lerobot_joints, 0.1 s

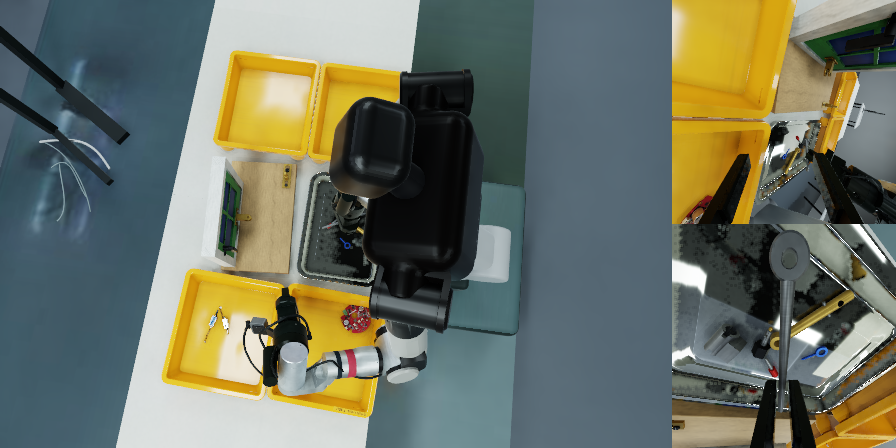R joints -20 -19 51 -124 -4 93 124, 153 -19 67, 13 18 -98, -45 89 10, 8. L joints -11 23 29 -111 71 97 76, 269 247 144, 23 -67 -71, 24 -67 70, 63. Camera 127 276 1457, 3 -20 -98, -99 -14 0
{"right_j1.pos": -20.3, "right_j2.pos": -19.3, "right_j3.pos": 51.2, "right_j4.pos": -123.8, "right_j5.pos": -4.3, "right_j6.pos": 92.9, "right_j7.pos": 123.7, "right_grip.pos": 12, "left_j1.pos": -10.6, "left_j2.pos": 23.0, "left_j3.pos": 28.7, "left_j4.pos": -110.6, "left_j5.pos": 71.2, "left_j6.pos": 96.5, "left_j7.pos": 76.0, "left_grip.pos": 99}

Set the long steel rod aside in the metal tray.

{"right_j1.pos": -12.4, "right_j2.pos": -17.9, "right_j3.pos": 46.8, "right_j4.pos": -127.7, "right_j5.pos": 5.5, "right_j6.pos": 95.3, "right_j7.pos": 131.9, "right_grip.pos": 0, "left_j1.pos": -10.6, "left_j2.pos": 23.0, "left_j3.pos": 28.7, "left_j4.pos": -110.6, "left_j5.pos": 71.2, "left_j6.pos": 96.5, "left_j7.pos": 76.0, "left_grip.pos": 99}
